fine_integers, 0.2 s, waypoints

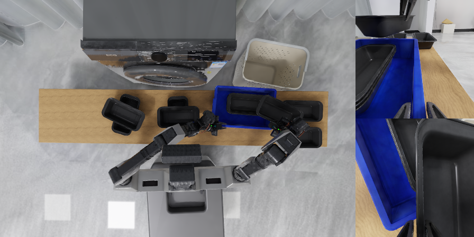R 237 -539 470, 33 -9 -94, 84 -43 33, 8. L 227 -269 388, -9 -86 -50, -99 11 -1, 13. Camera 298 -15 1600, -1 2 -100, -4 -100 -2
23744,-53855,46978,24398,15098,3489,761,22670,-26931,38793,14750,-16552,8678,1275

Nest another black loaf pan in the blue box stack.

26104,-47261,47143,23005,17486,3842,0,22539,-26891,38604,14788,-16579,8616,0
